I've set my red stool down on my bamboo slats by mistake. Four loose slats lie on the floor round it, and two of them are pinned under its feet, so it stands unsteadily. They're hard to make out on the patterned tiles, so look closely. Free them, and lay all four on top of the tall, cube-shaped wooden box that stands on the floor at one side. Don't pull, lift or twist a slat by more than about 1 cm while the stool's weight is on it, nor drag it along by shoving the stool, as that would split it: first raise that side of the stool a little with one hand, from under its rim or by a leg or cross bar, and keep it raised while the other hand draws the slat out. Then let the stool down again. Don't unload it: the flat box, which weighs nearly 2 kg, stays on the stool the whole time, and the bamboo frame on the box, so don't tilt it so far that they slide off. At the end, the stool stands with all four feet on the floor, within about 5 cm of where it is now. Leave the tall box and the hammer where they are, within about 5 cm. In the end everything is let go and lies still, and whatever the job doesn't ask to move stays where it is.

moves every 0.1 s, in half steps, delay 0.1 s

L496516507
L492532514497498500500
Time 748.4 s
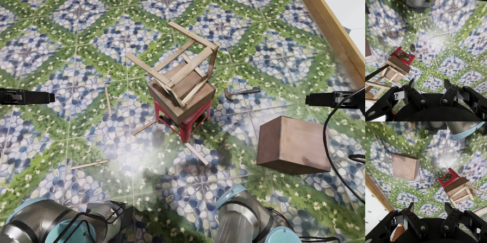C569 R589595300500588547400499501088 L405596304502588547400499505088

L486566530494496500500
L481596545490494499500
L471634561487492499492
L465662574484490499492
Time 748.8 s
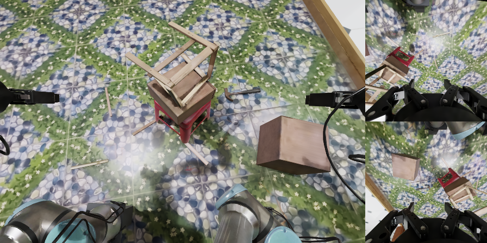C569 R589595300500588547400499501088 L404603307501589545400500504088

L460682582482488499489
L457694588482488499489
L456698590482486499490
L454702591480486498493
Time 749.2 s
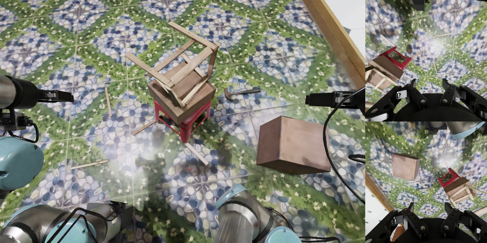C569 R589595300500588547400499501088 L400620316500592540400500500080

L453702590480486498491
L452704591480486498491
L452704591480486498491
L452704594480486498492
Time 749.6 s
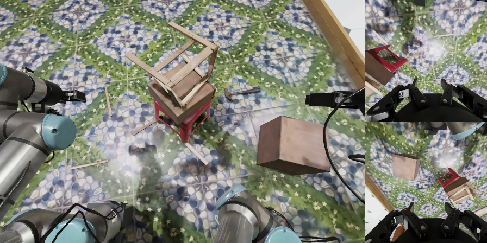C569 R589595300500588547400499501088 L394647328498595531400500493071

L452704594480486498491
L452702597480486498492
L452700597481486497491
L452700597481486497492
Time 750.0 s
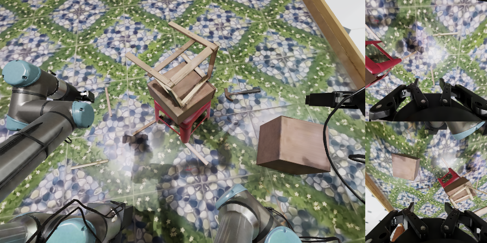C569 R589595300500588547400499501088 L388672340497597522401500488064

L450700598481484497491
L450702598481484497492
L452702600481484497490
L451702601480484495492
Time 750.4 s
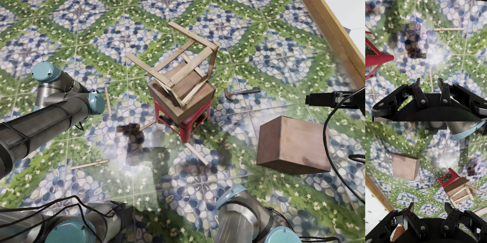C569 R589595300500588547400499501088 L383695352497599514402500481056

L452700600480484495490
L450698598480484495491
L456696587483486495493
L459694577484488496494
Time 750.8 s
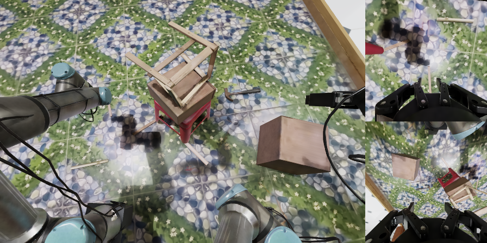C569 R589595300500588547400499501088 L377719364498600506403500475047

L470684559489490498500
L478676542491492498500
L487646526496494499500
L492618517
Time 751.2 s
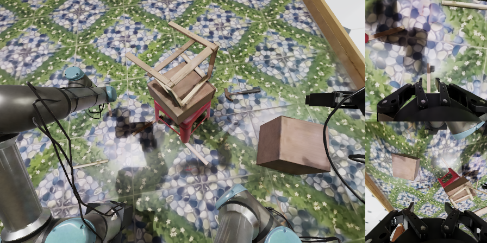C569 R589595300500588547400499501088 L373741371499600500404500471043

L495580509
L497550506
L500526503
L500514503
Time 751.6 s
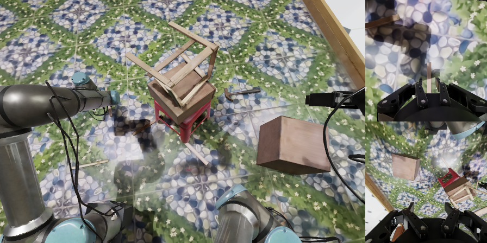C569 R589595300500588547400499501088 L372752373500600500405500470043

L500506503
hold
hold
hold
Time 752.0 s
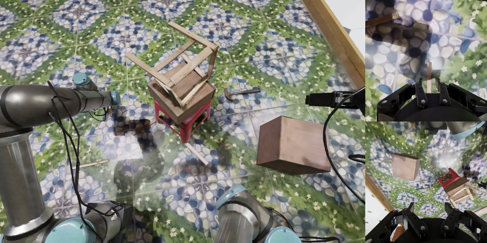C569 R589595300500588547400499501088 L372754373500600500405500469043

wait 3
L499514499
L496528499
L496542499
L496552499500498500500
L496548499
L499542499
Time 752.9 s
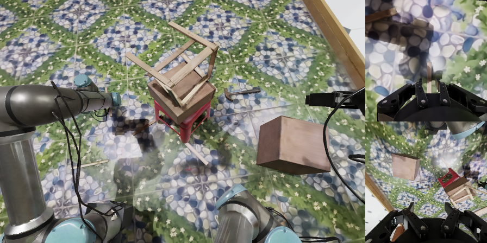C569 R589595300500588547400499501088 L372758373500600500405500469043

L499528499
L500518500
L500508500500500500460
L500500500500500500460
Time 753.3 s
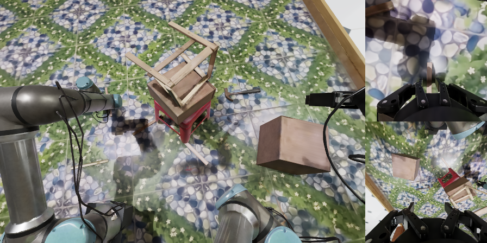C569 R589595300500588547400499501088 L371762373500600500405500468043

L500498500500500500460
hold
L500498500500500500470
L500498500500500500485
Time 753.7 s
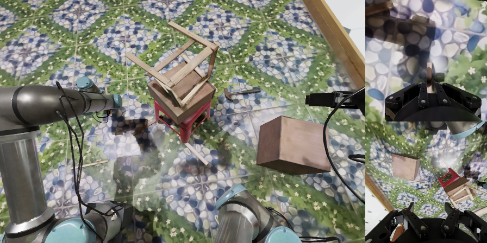C569 R589595300500588547400499501088 L371762373500600500405500468015

L500498500500500500487
L500498500500500500487
R494518497499492499500 L500480500500500500487
R486534495499486499500 L500462500
R471572490497470497495 L505430488500506500490
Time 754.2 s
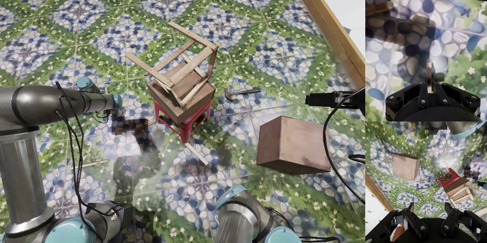C569 R589596300500588547400500501088 L371761373500600500405500468013

R458604483496456496495 L510404477501510499490
R442644477493440493490 L529402442503528497490
R431674472491426492490 L544406410504544496490
R422694469491418489490 L568424372507566493490
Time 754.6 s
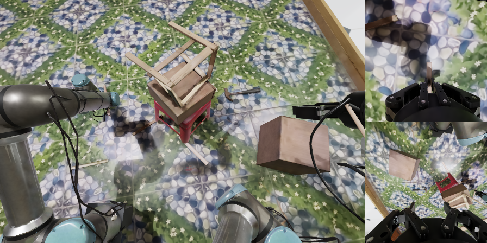C569 R584607299494589544401501484083 L372752370500600500404500473013

R416706467491412489491 L584440343508582491490
R415712465491408489490 L603452326510592493490
R414714464490408491491 L614458317510598493490
R414716464490406491490 L627460318510600493490
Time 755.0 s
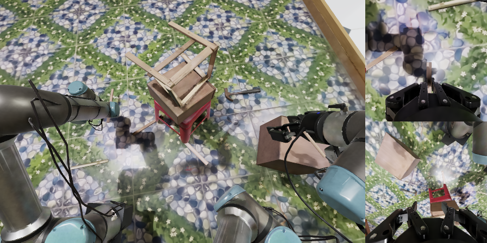C569 R575631295484592537413504451074 L382744353504600502400504503013

R414718464490406491490 L635462320510602493490
R413718461490406491490 L645462327508600494490
R413718461490406491491 L653462333508598494490
R412718460490408491490 L660462343507594495490
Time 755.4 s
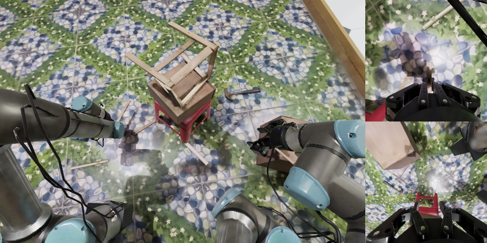C569 R565657291475594524439504421064 L398739332508600504410506544013

R413718458488408489491 L669462351507590498490
R416714461490414491492 L677462361506586500490
R419710464490420491492 L683462369504580501490
R429694471493438493495 L689462380504576501490
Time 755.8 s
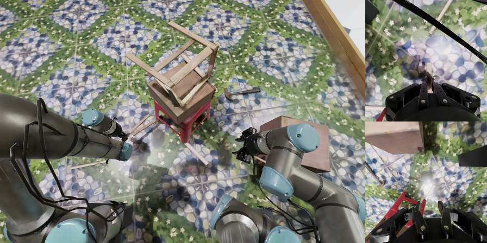C569 R555683287473596510472502404055 L418734314511599503433505574013

R435682476494452495500 L693462390503570503490
R451648482497470497500 L698464399504566504490
R461618486497482497500 L704464408503562506490
R474578490499490499500 L709464417503556506490
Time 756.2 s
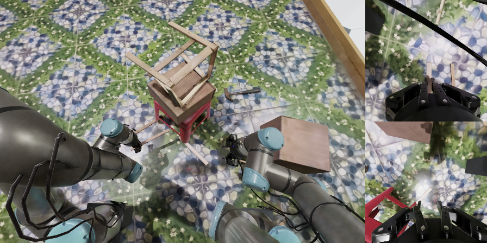C569 R547705285474596502494500400050 L441730300510599501458504591013

R484546494 L712466426503552508490
R491524495 L715466434502548510490
R496512499 L718466442502544510490
R499506499 L720466452502540510490
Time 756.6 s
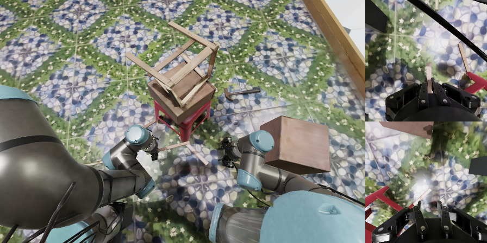C569 R545712284474597501497500400050 L467726292507600500479502598013

L722466459502536510490
L707470467502532510490
L693472473502528510490
L656478480502522507490
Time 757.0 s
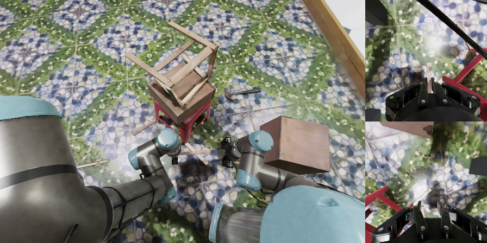C569 R545712284474597500497500400050 L492722287503600499494501600013

L624484486502516507490
L582490491500510506490
L551494495502506504490
L527498497
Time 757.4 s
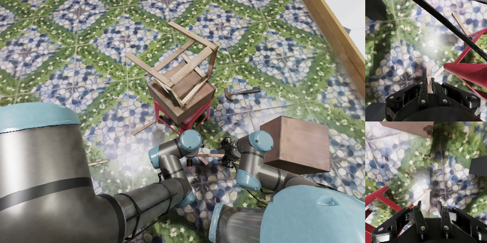C569 R545712284474597500497500400050 L508719285500600500502500600013

L513500498
L506502500
hold
hold
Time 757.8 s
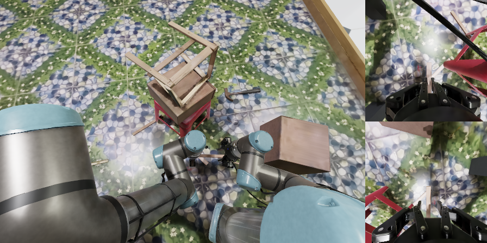C569 R545712284474597500497499400050 L511719285499600500503500600013

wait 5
R497510500
R494518500
R489532500
R484544499
R484546499
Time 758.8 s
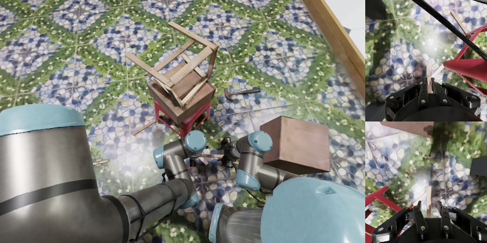C569 R544713284474597501497500400050 L511719285499600500503500600013

R484546499
R489534500
R493522499
R496512499500500500460
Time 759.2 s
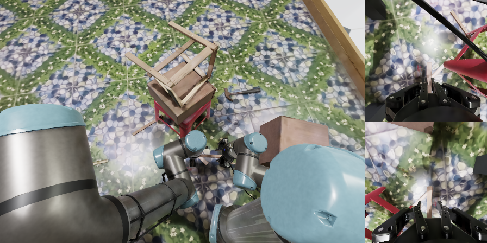C569 R543719284474597501497500400050 L511719285499600500503500600014

R496504499500500500460
R497502497500500500460
hold
R499500499500500500464
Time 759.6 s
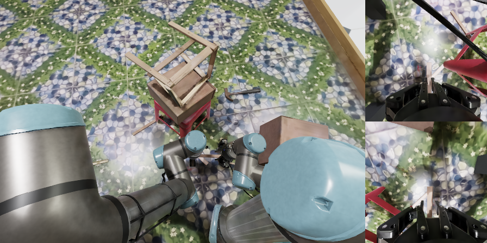C569 R542720284474597501497500400029 L511719285499600500503500600014

R499500499500500500479
R500500500500500500487
R500500500500500500487
R500500500500500500487 L501498499500500500528
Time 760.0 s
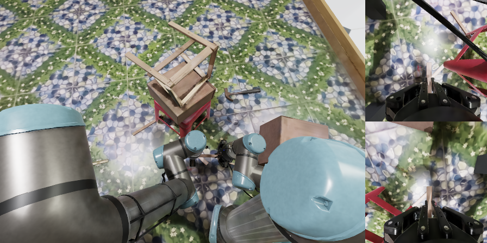C569 R542720284474597501497500400013 L511719285499600500503500600013

L501498499500500500528
R518500501 L489486500500500500528
R537500498 L477474501500500500528
R578494498500504500490 L443458500499500499522
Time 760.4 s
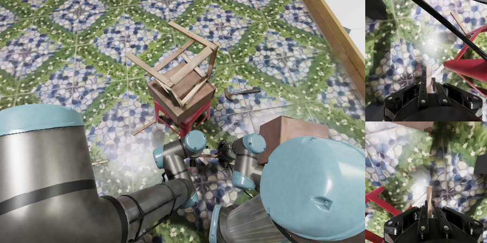C569 R543720284474597501497500400013 L511719285499600500503500600028

R615488496499508499490 L412446501499498499505
R651462492497528497490 L374460498496496499500
R675440487496546496490 L341480496494496497500
R685414482494568495490 L313502494493494496500
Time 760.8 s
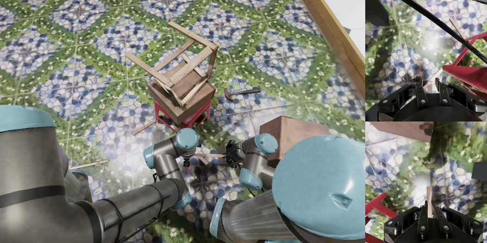C569 R555719284475597501493499400013 L501713285500600500502500600041

R687396479493586493490 L296520492493492496500
R687388476493596493490 L284530490493492496500
R689384478493604493490 L280536488493492496500
R696388479494606495490 L277538486493492496500
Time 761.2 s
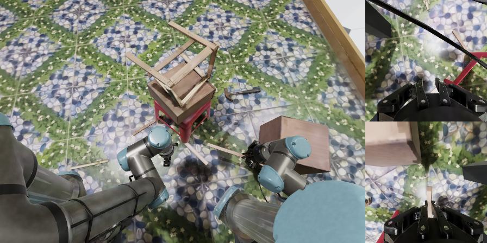C569 R577707282478597506461497408013 L478715284502600497500503600041

R700394480494608497490 L277538486493492496500
R709406480497610500490 L276538484494490497500
R716416481499610501490 L276538484496490496500
R722430483501610501490 L276538481496490499500
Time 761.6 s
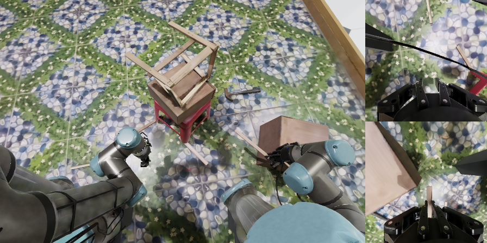C569 R600695280483598512425496434013 L451719283503600494496506600041

R727440486504610501490 L276538481497490497500
R730452489507608498490 L276538481497490500500
R735460490508608497490 L276538481499490499500
R725474492508604494490 L275538479500490500500
